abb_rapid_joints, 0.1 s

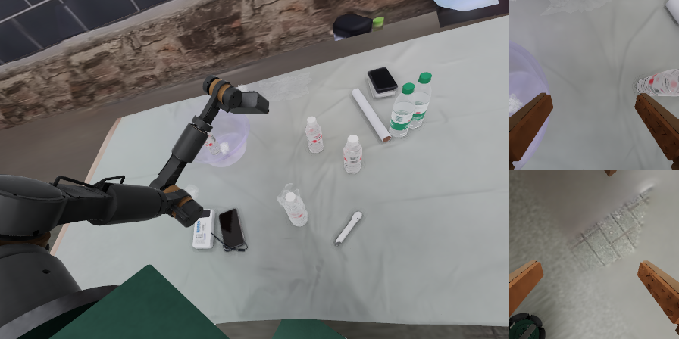R joints 116 -88 73 76 -9 -50 -157, 449 -430 -43, 41 -2 -91, -3 -100 1, 72. L joints -139 -74 102 -94 -7 83 -27, 721 556 248, 50 11 -86, 25 -97 2, 61. Base. Head 36 59. Camera 265 31 833, 32 53 -79, 54 -79 -31
T_ROB_R: MoveAbsJ [116.1,-87.9,73.1,75.7,-8.9,-50.4,-157.0], vmax, fine, tool0;
T_ROB_R: g_MoveTo 71.9;
T_ROB_L: MoveAbsJ [-139.2,-73.8,102.2,-94.2,-7.3,82.7,-27.0], vmax, fine, tool0;
T_ROB_L: g_MoveTo 61.1;
Set_base [0.0,0.0,0.0];
Set_head [36.2,59.3];

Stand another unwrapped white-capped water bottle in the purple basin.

T_ROB_R: g_MoveTo 72.0;
T_ROB_L: MoveAbsJ [-139.9,-77.1,106.8,-93.1,-4.5,80.0,-26.9], vmax, fine, tool0;
Set_base [-0.1,0.0,0.0];
Set_head [36.1,59.3];
